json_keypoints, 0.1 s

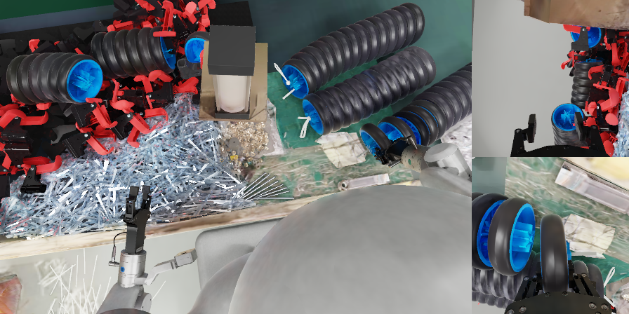R 298 -361 126, 43 -7 -90, -36 90 -24, 31. L 269 272 204, 94 -25 24, 20 -19 -96, 53. Camera 115 74 944, 26 -4 -96, -17 -99 0
{"right": {"points": [246.5, -352.0, 234.5, 306.7, -383.4, 132.5, 288.7, -337.7, 120.3]}, "left": {"points": [156.3, 301.9, 175.2, 276.0, 265.0, 169.1, 261.8, 278.9, 238.9]}}

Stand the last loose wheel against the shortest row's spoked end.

{"right": {"points": [247.3, -368.5, 223.0, 305.0, -393.6, 119.2, 291.9, -360.6, 110.4]}, "left": {"points": [156.4, 302.0, 175.2, 276.1, 265.0, 168.8, 261.8, 279.1, 239.3]}}
